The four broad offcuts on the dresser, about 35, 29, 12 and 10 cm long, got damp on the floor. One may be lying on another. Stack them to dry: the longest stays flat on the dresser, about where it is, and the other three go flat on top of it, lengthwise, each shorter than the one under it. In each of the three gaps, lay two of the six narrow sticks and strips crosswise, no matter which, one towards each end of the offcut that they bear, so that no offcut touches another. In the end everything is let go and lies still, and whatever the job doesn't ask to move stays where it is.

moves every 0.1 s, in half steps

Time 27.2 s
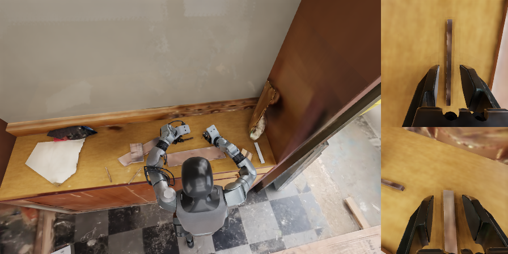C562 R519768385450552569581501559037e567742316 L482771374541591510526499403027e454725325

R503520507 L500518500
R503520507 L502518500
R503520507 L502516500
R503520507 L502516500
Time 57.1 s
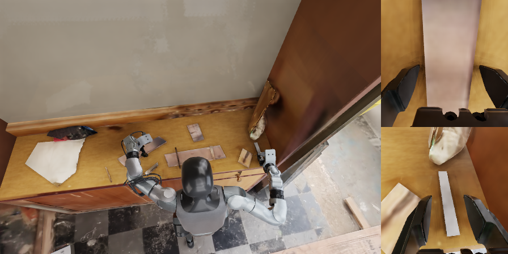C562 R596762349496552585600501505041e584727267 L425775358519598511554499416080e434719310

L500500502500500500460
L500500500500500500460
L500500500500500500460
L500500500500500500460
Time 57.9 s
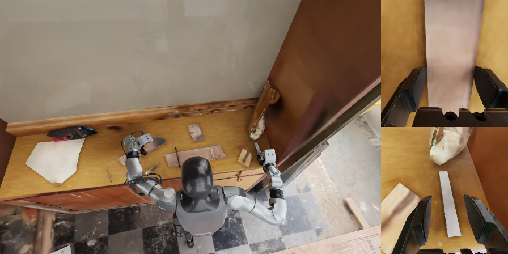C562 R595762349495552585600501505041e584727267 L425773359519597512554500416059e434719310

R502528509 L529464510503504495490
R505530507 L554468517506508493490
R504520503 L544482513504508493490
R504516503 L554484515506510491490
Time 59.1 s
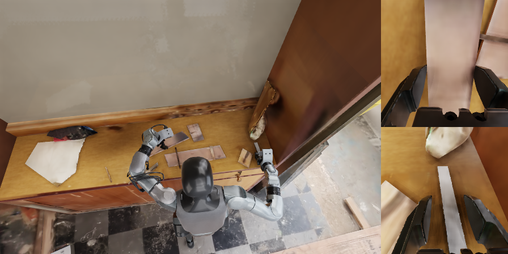C562 R595770353496552585600501504041e584732272 L460765364532594512538498407059e438714315

R501512504 L588486491502514498490
R501510504 L586488487502512500490
R503508507 L585488485502512502490
R503506505 L583488482501512504490
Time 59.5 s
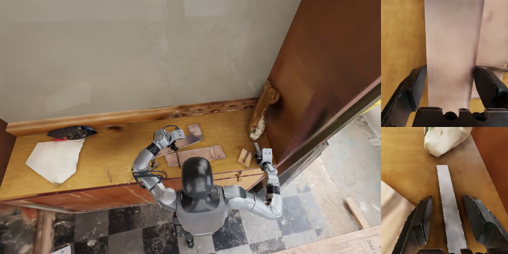C562 R596772354496553585600501504041e584733273 L475764362532594509530498405059e443714319

R502504502 L580488478501512504490e534506525
L581488476501512504490e538508526
L577490473503510507490
L573492474504510511490
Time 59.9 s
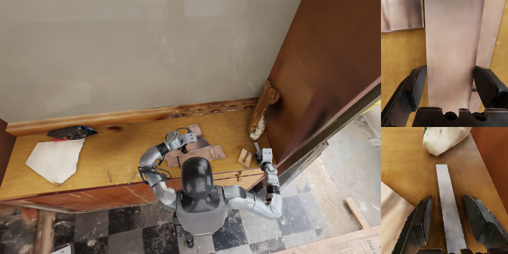C562 R596772354496553585600501504041e584733273 L489763356529595505523498403059e450715323

L572492470502510511490
L545492481501506506490
L531502486503502507490
L529510488503504505490
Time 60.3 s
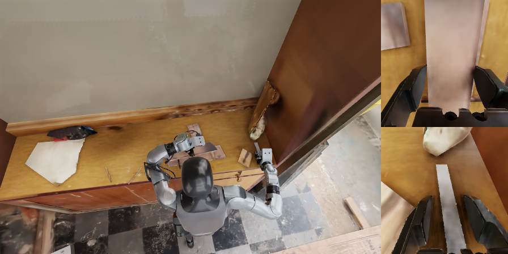C562 R596772354496553585600501504041e584733273 L497764352525597503519498402059e457715326

L536512485503506505490
L527512487
L520506492502502502490e518492504
L511508498e506488501
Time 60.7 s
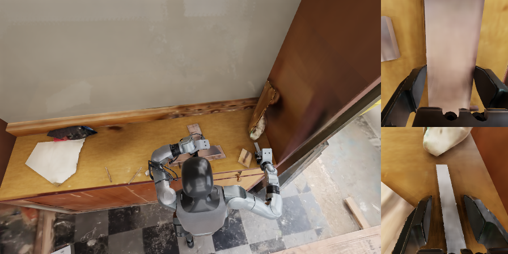C562 R596772354496553585600501504041e584733273 L502766349522597502517499401059e461717328

L506512499
L502516502
L504512503
L504512503
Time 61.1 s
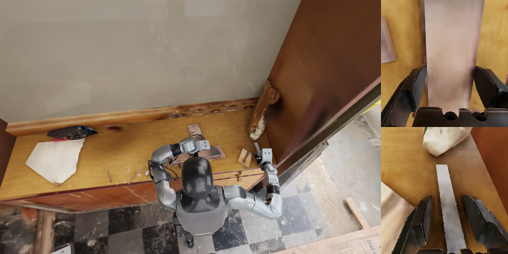C562 R596772354496553585600501504041e584733273 L502769349522597502517498402059e461717328

L504512503
L504512503e500494500
L504506503e500490500
L504502501
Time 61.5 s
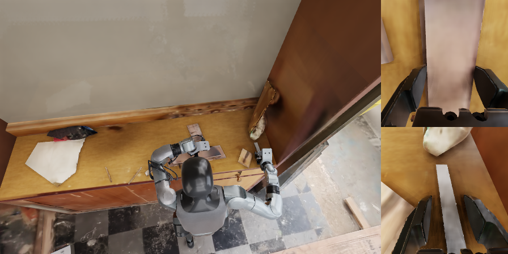C562 R596772354496553585600501504041e584733273 L502771349522598502517498401059e461716328

L504498503
L504498503
L504498501
L504498503
L504498501
L504498503
L504498501
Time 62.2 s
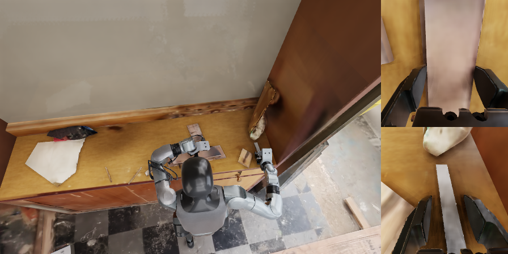C562 R596772354496553585600501504041e584733273 L502771350522597502517499401059e461716328

hold
hold
hold
hold
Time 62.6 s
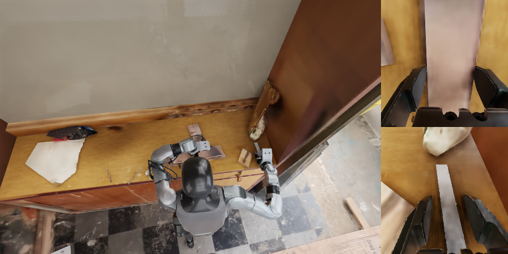C562 R596772354496553585600501504041e584733273 L502770350523597503517499401059e461716328

R500502500500500500460 L500500500500500500516
R500500500500500500460 L500500500500500500516
R500500500500500500473 L500500500500500500513
R501502496498500500482
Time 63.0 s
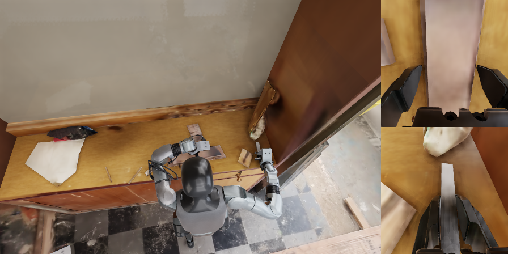C562 R596772354496552585600501504018e584733273 L502770350523597503517499401074e461716328

R500502498500500500482
R500502498500500500482
hold
R500490498 L498486500
R500476500 L498472500
R480466500 L477464493502494492500
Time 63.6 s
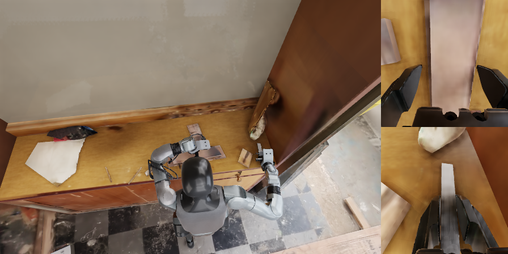C562 R597771353498554584600499502018e584732272 L502767350523597504517500401074e459715327

R449454508504494503490 L456464485501488486500
R425458507504490503490 L440474475502484480500
R413464507504488503490 L439482471505484476500
R423472505504490503490 L452490474504488480500e424494452
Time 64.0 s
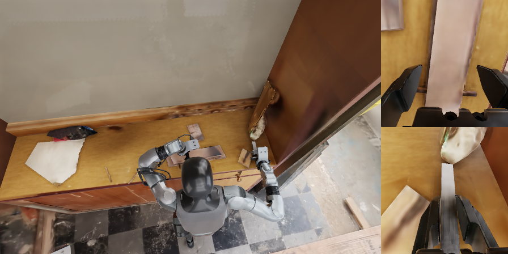C562 R587766353495554584600499506018e585730271 L490763347532594510529500404074e445715320

R422478504504490503490 L455490479506490481500e430488443
R416480501504490503490 L454496474504490478500
R424484501504490503490 L456504475504490482500
R419486498501488504490 L464498476506492481500
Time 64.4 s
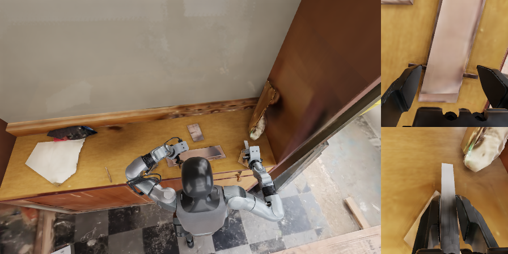C562 R576763353492553584600499510018e585730271 L480762344540590517538500407074e434714308

R414488499501488504490 L457496479508490481500
R421490498499488504490 L459498483506490483500
R419490496499490504490 L466498485508494483500
R414492492500490502490e499520526 L462498486510494484500
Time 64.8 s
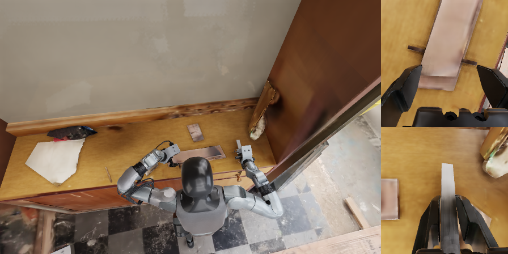C562 R565761354489553584599499514018e585732274 L472762341547585523545499411074e428712296

R422492494499488504490 L464500488509492487500
R420496492497488504490 L470500488509494487500
R414496491498488502490 L466504485505494487500
R422496490497488504490 L468504487504492491500
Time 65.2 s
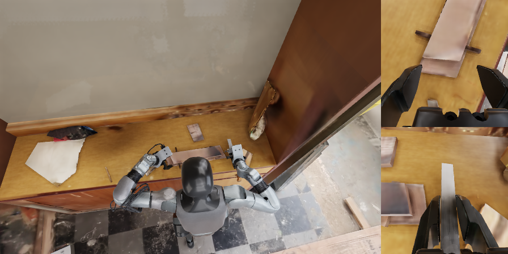C562 R552759354484552584598499519018e584736281 L465762339552580530550501413074e426709285

R421500486495488503490 L468504487504492489500
R417502487496490501490 L460506484505490487500
R425500487497488504490 L464508486504492489500
R428506483495488503490 L466508487506492489500
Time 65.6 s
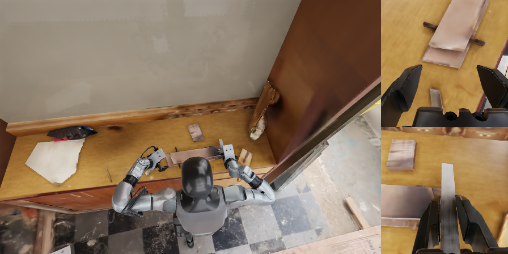C562 R541759354481552584598500522018e582739290 L459762337555575537554501416074e427706279

R422504484496488501490 L457508483506490489500
R427498487498488502490 L460508484504490491500
R428504483496488501490 L459510483504490489500
R428504483496490501490 L455512481504488489500
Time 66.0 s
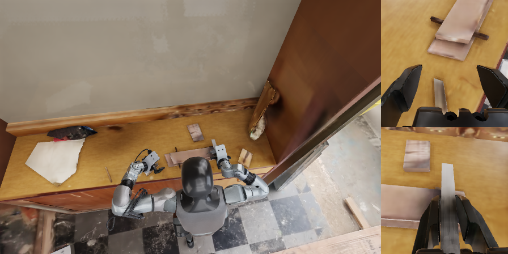C562 R530758354478551583597500526018e577744298 L453762336557570543559501419074e428704275

R427500487496488501490 L451510480504486489500
R441506488494490499490 L459510483504488491500
R453510490495492497490 L462508484502488490500
R455508491496492499490 L464510485502490492500
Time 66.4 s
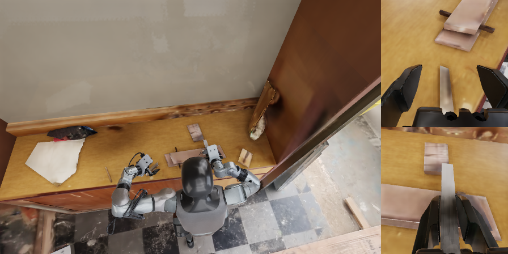C562 R520758353474552581595501530018e570748305 L446763334559565549563502422074e429703274

R463506492498494500490 L470508486501490494500
R469502494498494500490 L474508487501492494500
R475502495 L480510486499492494500
R478502496 L480510488499492496500
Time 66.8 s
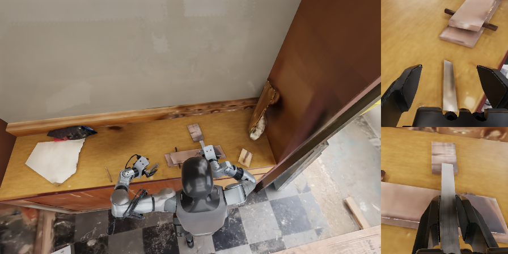C562 R516758352473553580595501532018e567749308 L443763333559561553565502424074e429704274

R478502496 L484510487496494497500
R478500498502494500490 L484510489496494497500
R478498498502494500490 L484512489496494497500
R480498498 L484512489498494498500
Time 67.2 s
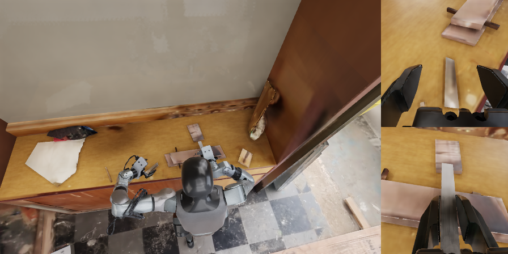C562 R513759352472554579594501533018e565750309 L442764333559560554567502425074e428704275

R484496499 L486510487496494497500
R490496500 L490508490496496497500
R492496498 L492508490496496499500
R492496498 L492508490496496499500
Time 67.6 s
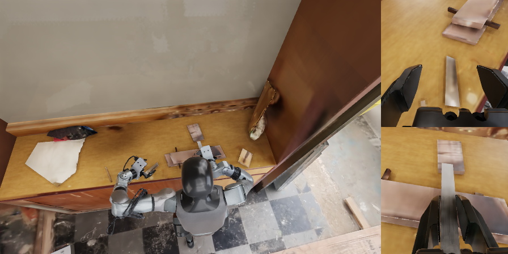C562 R513759352471554579594501533018e564750309 L441764333559559555567502426074e428704275

R492496498 L494508491496496499500
R494496499 L494508491494496499500
R496498499 L493504493
R496498499 L495502495
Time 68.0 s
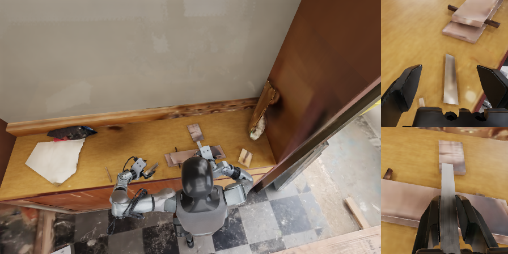C562 R512759352471554579594501534018e564750310 L440764332559560554568500426074e428704275

R496498499 L496502497
hold
hold
hold
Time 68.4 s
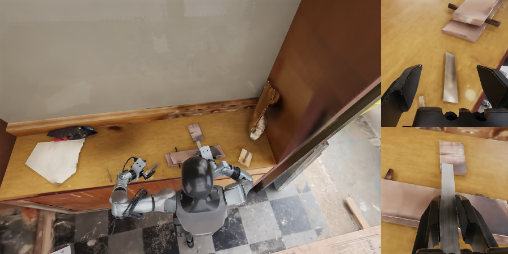C562 R512759352470553579594501534018e564750310 L440765331559560554568500427074e428704275

hold
R500508500 L507516504500500500467
R500516500 L513530509500500500467
R500516500 L513526507502500500480
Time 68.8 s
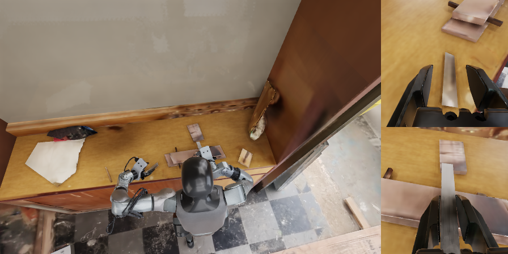C562 R512760352470553580594501534018e564751309 L441767332559560554569498427043e428706276

R502516502 L511524506
R502516502 L511522506
R502518500 L513522507
R502514500 L509516506
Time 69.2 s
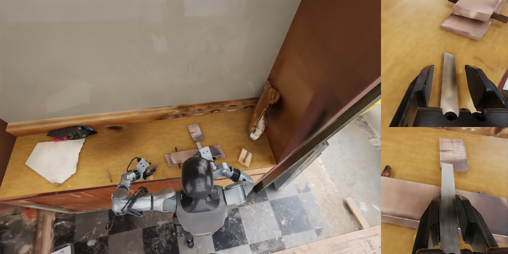C562 R512762352470553580594501534018e564752307 L443771333559560555569499428041e427708278

R502514500 L507514504
R502512500 L505514503
R502512500 L505514503
R502512500 L505512503
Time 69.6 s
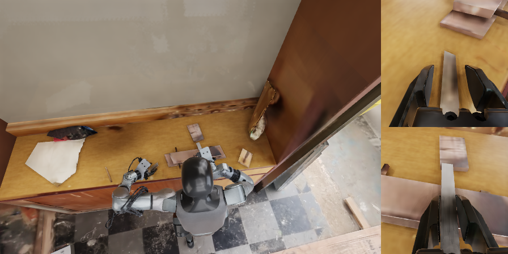C562 R512763352470552580594501534018e564752306 L444774334559560555569499428041e426709280

R502512498 L507512504
R502512498 L505510503
R502508498 L504506501
R502506500
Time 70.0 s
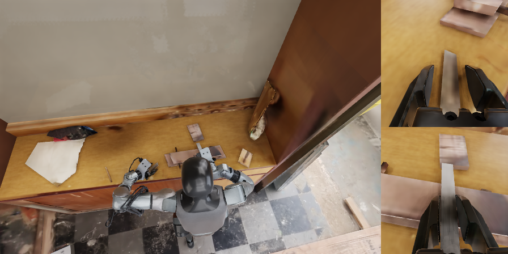C562 R512764352470552580594501534018e564752305 L444775334558560555569499428041e426710281

R502506500
R502506500
R502504500
hold
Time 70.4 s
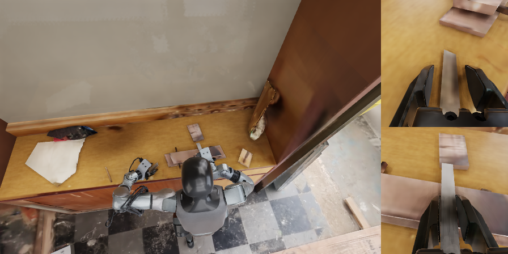C562 R512765352471553580594501534018e564752305 L444775334558560555569499427041e426710281

hold
hold
R500502498500500500540 L502500500500500500460
R498502498500500500540 L502500502500500500460
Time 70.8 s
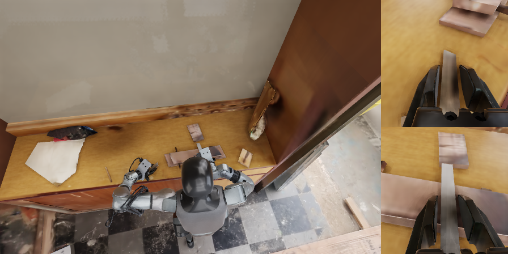C562 R512765352471553579594501534036e564752305 L444775334558560555569500427023e426710281

R498500500500500500540 L502498500500500500474
R500498502500500500535 L500498500500500500481
R500498500500500500521 L500500500500500500481
R500500500500500500509 L498500502500500500481
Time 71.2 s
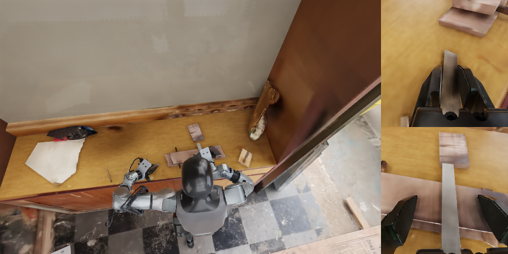C562 R512765352471553579594501534080e564752305 L445775334559560555568500427019e426710280

hold
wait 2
R500494500 L502484500
R500490500 L502470500
R498482500 L519460506500492500490
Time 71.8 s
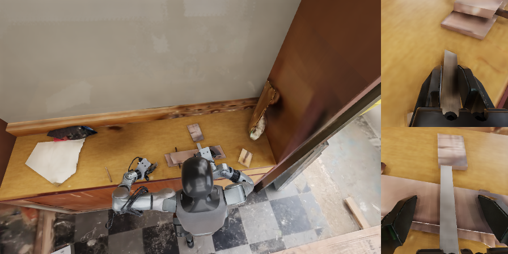C562 R512764352472553580594500533081e564752306 L444772334557560555569501428019e427708279

R498476498 L536460514500486498490
R494474511 L557464522498476498490
R489474524498496502500 L570468529499470496490
R491484523 L557478520498476498490
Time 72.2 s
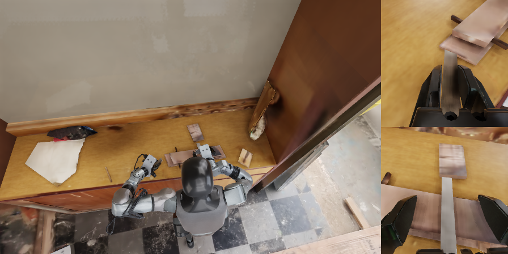C562 R511759354470552580594501534081e563750310 L451766338550560562577501437019e428705275

R496496532494502499500 L556482518498476498490
R493500542494502499500 L557482522498472498490
R489498555 L567482524498472498490
R491502555494500499500 L565486522498472498490
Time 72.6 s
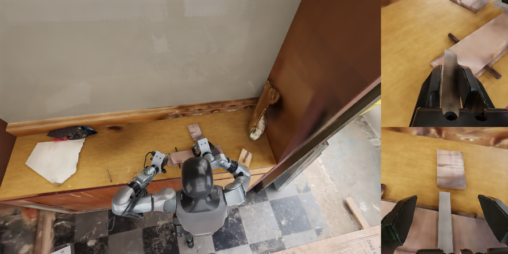C562 R509758363471554579594501534081e560747316 L463763343539559571588500452019e428706278

R491504555494502499500 L557488520498472500490
R493504556 L553488519498474500490
R491504553496502499500 L548488516498474500490
R495502556 L546490516498474500490
